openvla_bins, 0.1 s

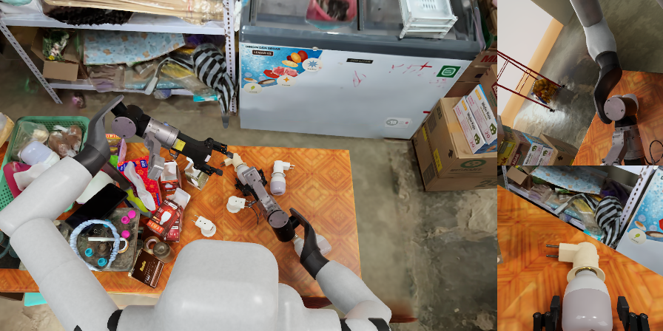R -4 37 1325, -40 -55 73, 85 -51 8, 64. L -68 -7 1029, 87 41 26, -49 73 47, 54. Camera 1240, 0 -43 -90

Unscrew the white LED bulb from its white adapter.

128 128 128 128 128 129 240 128 128 128 128 128 128 194
